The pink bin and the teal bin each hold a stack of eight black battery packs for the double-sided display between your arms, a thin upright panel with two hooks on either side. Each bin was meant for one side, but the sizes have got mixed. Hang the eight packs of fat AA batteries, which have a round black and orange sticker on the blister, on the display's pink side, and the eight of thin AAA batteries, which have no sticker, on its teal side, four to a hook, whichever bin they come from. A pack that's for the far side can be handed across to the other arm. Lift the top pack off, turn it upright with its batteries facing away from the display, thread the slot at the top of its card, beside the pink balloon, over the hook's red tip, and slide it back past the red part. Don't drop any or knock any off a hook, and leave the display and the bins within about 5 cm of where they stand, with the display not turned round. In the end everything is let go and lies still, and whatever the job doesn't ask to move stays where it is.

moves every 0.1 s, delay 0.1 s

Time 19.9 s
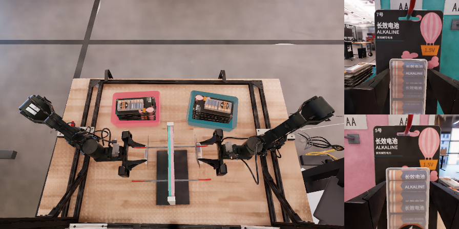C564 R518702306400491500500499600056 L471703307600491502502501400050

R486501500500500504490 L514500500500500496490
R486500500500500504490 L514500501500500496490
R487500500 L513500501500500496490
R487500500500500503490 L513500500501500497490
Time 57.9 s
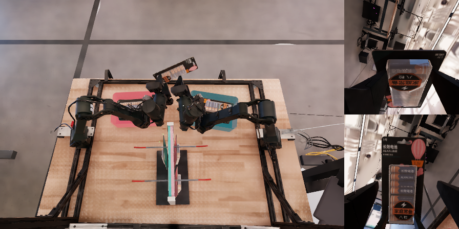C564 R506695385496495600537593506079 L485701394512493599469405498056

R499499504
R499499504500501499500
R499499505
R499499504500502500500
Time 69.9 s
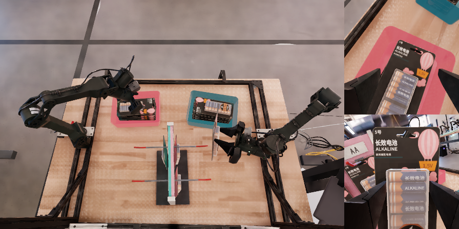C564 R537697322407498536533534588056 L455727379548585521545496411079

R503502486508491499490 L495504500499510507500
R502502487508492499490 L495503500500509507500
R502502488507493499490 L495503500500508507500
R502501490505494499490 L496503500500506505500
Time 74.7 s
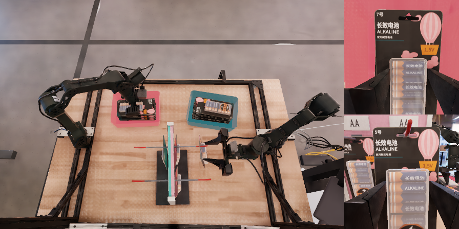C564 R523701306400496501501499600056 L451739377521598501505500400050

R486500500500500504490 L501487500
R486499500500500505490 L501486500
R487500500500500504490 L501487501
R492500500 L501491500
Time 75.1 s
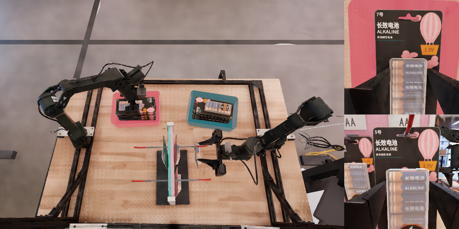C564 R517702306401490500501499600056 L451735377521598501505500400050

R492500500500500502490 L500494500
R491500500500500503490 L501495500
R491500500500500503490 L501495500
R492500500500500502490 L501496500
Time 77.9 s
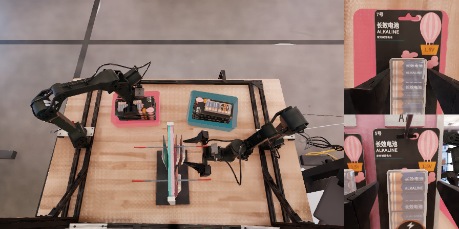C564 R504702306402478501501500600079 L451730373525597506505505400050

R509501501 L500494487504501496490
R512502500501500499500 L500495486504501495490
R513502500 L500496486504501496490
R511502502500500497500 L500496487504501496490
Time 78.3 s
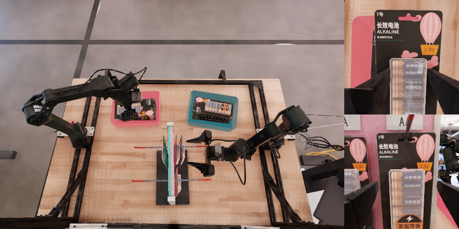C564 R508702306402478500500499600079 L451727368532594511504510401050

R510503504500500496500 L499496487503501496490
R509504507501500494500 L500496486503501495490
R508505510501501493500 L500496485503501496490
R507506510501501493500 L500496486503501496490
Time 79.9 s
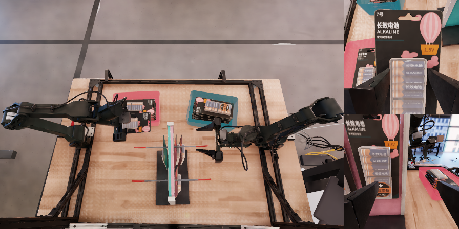C564 R519707320400508504504496600079 L450721346556580520501523403050

R504505511500502494500 L500497487501502494490
R504505511500502493500 L500497486501502494490
R504505511500502493500 L500497486501502495490
R504505511500501493500 L500496485501503494490
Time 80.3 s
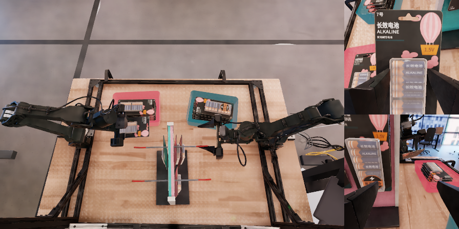C564 R521710325402518507506495600079 L450720340564574519500525403050

R504504511500501494500 L500496486501503494490
R504505510500501494500 L499497486501503494490
R504505510500502493500 L500496486501502494490
R504505511500502493500 L500496486501502494490
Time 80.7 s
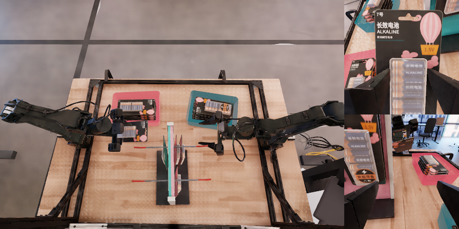C564 R522711329404527508507495600079 L450718334571569518498527404050

R504505511500502493500 L500496486501503494490
R505505511500502493500 L499497486500503494490
R505505511500501493500 L499497485500503493490
R504505511500501493500 L500497486500503493490
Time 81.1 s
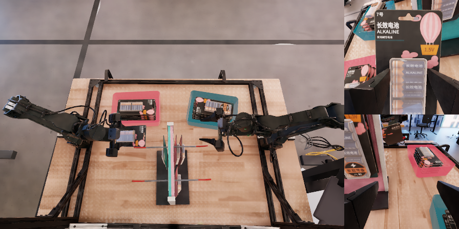C564 R524713333407535511510495599079 L450717329576563515496528404050

R504505511500502493500 L500496486500503494490
R504505511500502492500 L500496486500502494490
R505505511500502492500 L500497486500502494490
R505504511499501493500 L500497486499503494490
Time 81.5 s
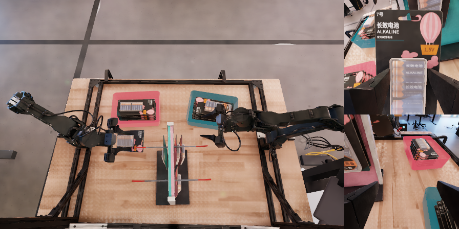C564 R526714337411544513512494599079 L450716323582556512495528404050

R504505511499501493500 L499497486499503494490
R504506511499502492500 L499496486499502494490
R505506510499502492500 L499496486499502494490
R505505510499502492500 L500496485499503494490
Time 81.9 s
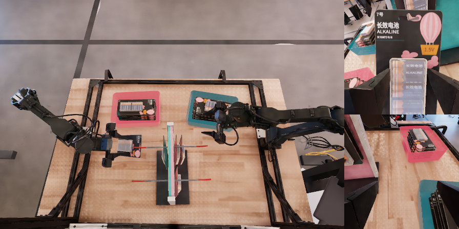C564 R528716341416553514512494599079 L450714318587549508494527404050

R504505510500501493500 L500497485500503494490
R504505511500501492500 L499496486499502494490
R505505512499502492500 L499497486499502494490
R505505511498502492500 L499497486499502494490
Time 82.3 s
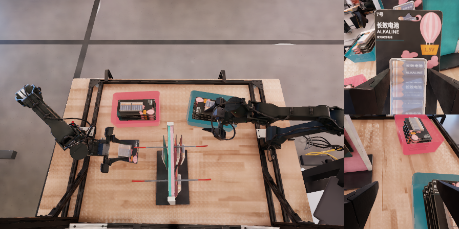C564 R530718346423562515515494599079 L449712311591541504492526404050

R505506510499501493500 L499497486499502495490
R504505510499501493500 L499496486499501495490
R505506510499501492500 L499496485499502494490
R505505511498502492500 L499497486498502494490
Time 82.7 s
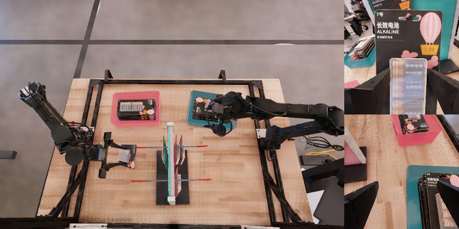C564 R532719350429569516516494599079 L449711306594535501492526404050

R505505511498502492500 L500497486498501495490
R505504511499501493500 L499496486498501495490
R505505511499501492500 L499495486498501495490
R505505511498501492500 L499496486498501495490
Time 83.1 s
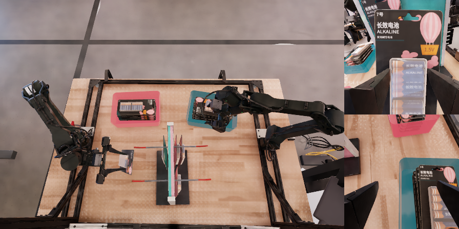C564 R534721355438577515518495598079 L449709300597526498492523403050

R505505510498501493500 L499496486497500495490
R505506510498501493500 L499496486497500495490
R504505510498501492500 L499495486497500495490
R505505511498501492500 L500495486497500495490
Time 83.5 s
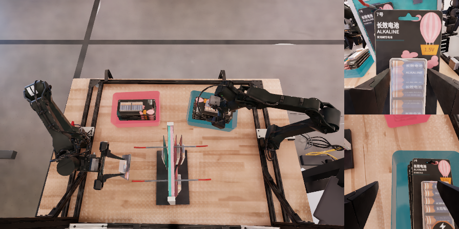C564 R536723359446583514519496598079 L448707294598519497493520402050

R505505511498501493500 L500495486497500495490
R505505511498501493500 L500495486497499495490
R505504510498501493500 L499495487496499495490
R505504510498501493500 L500495488496499495490
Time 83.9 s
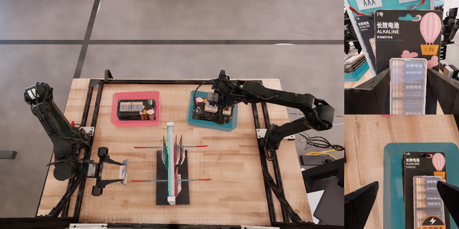C564 R538724363455589512520497598079 L448706288599512497495516401050

R505504509498501494500 L500495488496499496490
R504504508498501494500 L500496489497499497490
R504504507498501495500 L500497490497499497490
R502502504499500497500 L500498494
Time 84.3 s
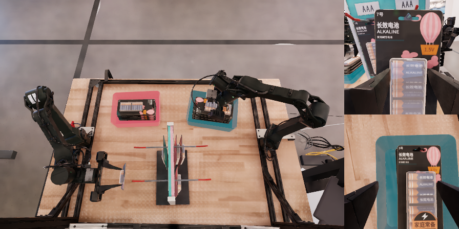C564 R540726366462592510521498598079 L448704284600507498497511401050

R502502504499500497500 L501497495498500498490
R502502505499500497500 L502498494498499498490
R503503506499501497500 L501498493498499498490
R502503505499501497500 L501497494498499498490
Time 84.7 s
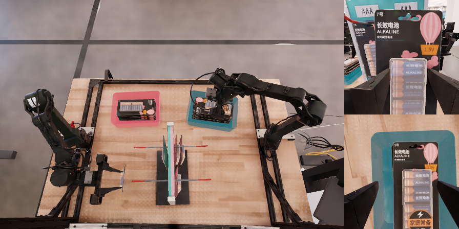C564 R541726368466594509521499598079 L449703282600504499498508400050

R502502504499500497500 L501497494498499498490
R502502504499500497500 L501498494498499498490
R502502503499500497500 L501498495498499498490
R501502502 L501499497
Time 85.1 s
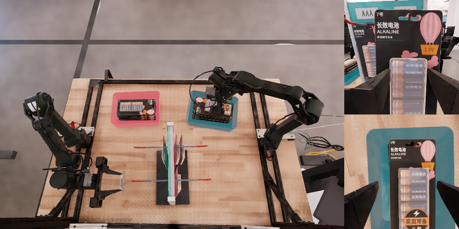C564 R542727370469595508521499598079 L449702280600501500500505400050

R502502502499500498500 L502499498
R502502503499500497500 L502499497499500499490
R502502505499500497500 L503499497
R503502504499501497500 L503498497498499499490
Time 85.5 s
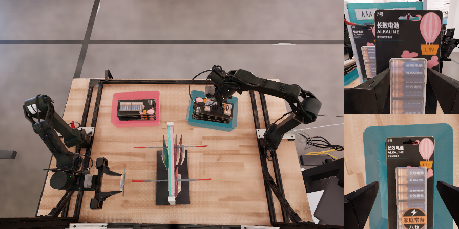C564 R542727371472596506521500598079 L450702278600500501501504400050

R502502504 L503499497
R502502504499500498500 L504499499
R502502504499500497500 L504500500
R502502504499500497500 L505500500
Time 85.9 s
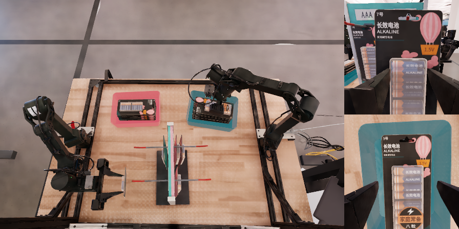C564 R543728373475597505522500598079 L451701278600499502502503400050

R502502503 L504500499
R502502502 L502500499
hold
hold
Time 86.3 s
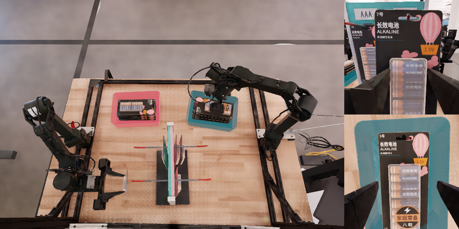C564 R544728374477597505522500598079 L452702278600499502502503400050

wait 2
R500505499 L503498500
R500510498 L505498500
R500513498501500499500 L506498499
R499513498 L505499499499501499490
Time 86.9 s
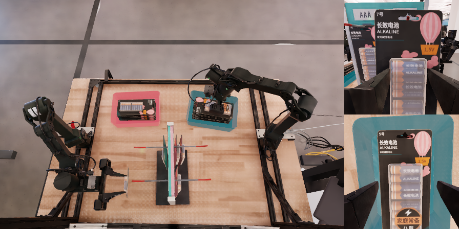C564 R544731373477597505521500598079 L453701278600499502502503400050

R498511499 L506499499
R498511500 L506499500
R498509501 L506500500
R499508500 L505500500
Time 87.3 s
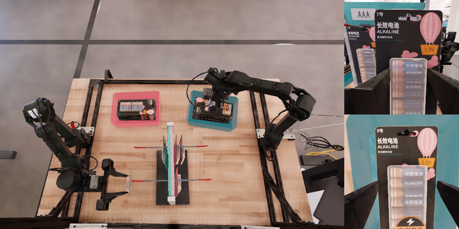C564 R543735373478597506521499598079 L456701278600498501501501400050

R499504500 L505501500
R500503500 L505501500
R500501500500500500460 L505502499
R500501500500500500460 L506502500
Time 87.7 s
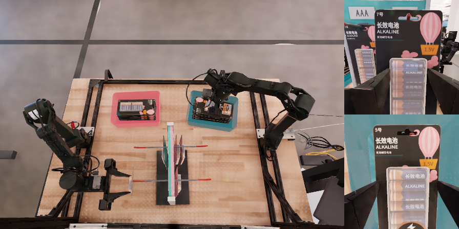C564 R543736373478597506521499598079 L457701278600498501501501400050

R500501500500500500460 L506502500
R501501500500500500460 L506501500
R501501500500500500460 L503500500
R500500500500501500460
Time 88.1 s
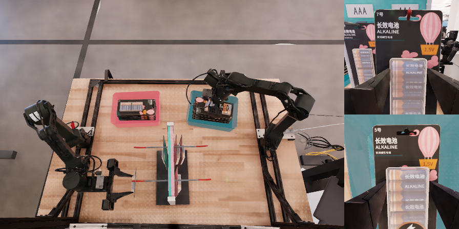C564 R543737373478597506521499598056 L460702278600498501501502400050

R500499500
R500498500
R500495500
R500493500
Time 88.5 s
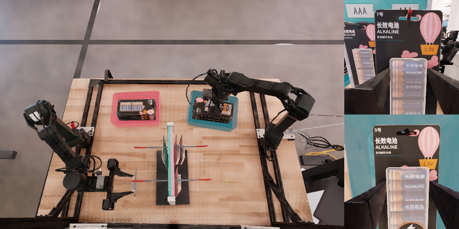C564 R543737373478597506522499598056 L460702278600498501501502400050

R499492500
R499495500
R499496501
R499494501
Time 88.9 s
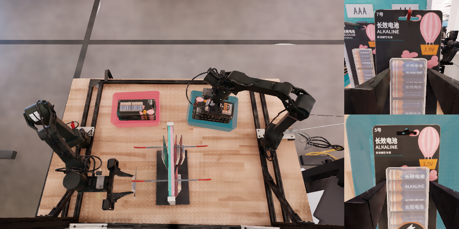C564 R543735373478597505522500598056 L460702278600498501501502400050

R500493501
R500494501
R499494500
R499495500
